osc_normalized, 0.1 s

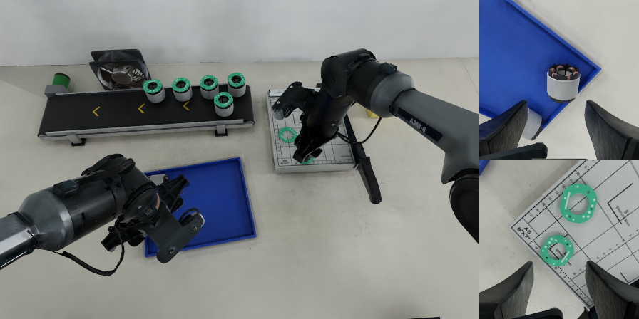R 396 -154 47, 1 2 -100, 77 -64 -1, 53. L 248 162 47, 11 9 -99, -68 73 -1, 59. Camera 89 9 589, 46 -2 -89, -4 -100 0

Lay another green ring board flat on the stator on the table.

[0.000, 0.000, 0.000, 0.000, 0.000, 0.000, -0.06, 0.000, 0.000, 0.000, 0.000, 0.000, 0.000, -0.21]
